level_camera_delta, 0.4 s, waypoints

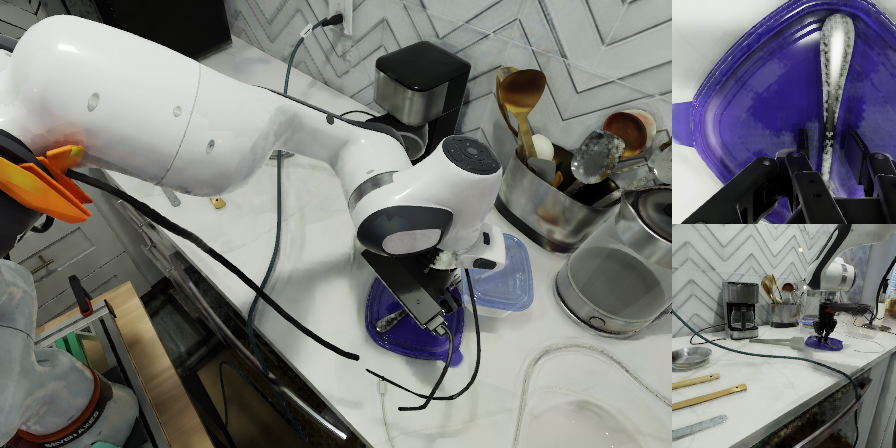R 146 632 339, -1 100 -1, -56 0 83, 30. Camera 654, 0 77 64, 100 0 0

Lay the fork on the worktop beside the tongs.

R502502502501500500499
